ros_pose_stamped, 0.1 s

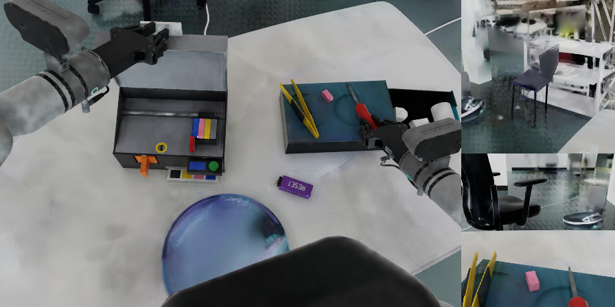R 347 -391 87, 87 -5 -48, -5 -100 2, 20. L 549 -15 280, 59 -74 -32, -79 -62 0, 23. Camera 101 10 725, 40 -14 -91, -34 -94 0
right_pose: {position: {x: 0.3472, y: -0.3913, z: 0.0872}, orientation: {x: 0.861, y: -0.016, z: 0.508, w: 0.021}}
right_gripper: {position: 0.0196}
left_pose: {position: {x: 0.5487, y: -0.0148, z: 0.2800}, orientation: {x: 0.732, y: -0.355, z: 0.524, w: 0.254}}
left_gripper: {position: 0.0233}

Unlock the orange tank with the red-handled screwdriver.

right_pose: {position: {x: 0.3482, y: -0.3921, z: 0.1032}, orientation: {x: 0.861, y: -0.013, z: 0.509, w: 0.022}}
right_gripper: {position: 0.0070}
left_pose: {position: {x: 0.5413, y: -0.0047, z: 0.2769}, orientation: {x: 0.733, y: -0.352, z: 0.525, w: 0.251}}
left_gripper: {position: 0.0280}
